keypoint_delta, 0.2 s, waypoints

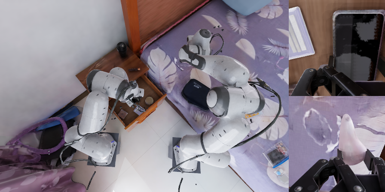R 315 994 635, -9 99 13, -69 3 -72, 44. L -79 1323 414, 0 100 2, -64 -1 77, 79. Camera 1163, 1 95 31, 100 -1 0

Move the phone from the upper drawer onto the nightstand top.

R500500500473502472527499529 L506423483523500466473499529
